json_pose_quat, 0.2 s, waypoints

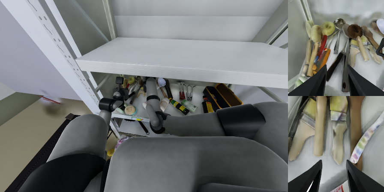R 606 12 72, 43 3 -90, 6 -100 0, 40. L 523 196 161, 91 -13 -40, -14 -99 0, 34. Base. Camera 65 59 563, 70 -1 -72, -1 -100 0
{"right": {"position": [0.606, 0.012, 0.072], "rotation": [0.008, -0.975, -0.029, -0.220], "gripper": 0.040}, "left": {"position": [0.523, 0.196, 0.161], "rotation": [0.040, 0.835, -0.057, 0.546], "gripper": 0.034}, "base": [0.000, 0.000, 0.000]}

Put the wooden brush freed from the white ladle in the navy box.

{"right": {"position": [0.604, 0.011, 0.061], "rotation": [0.008, -0.980, -0.029, -0.196], "gripper": 0.042}, "left": {"gripper": 0.035}}
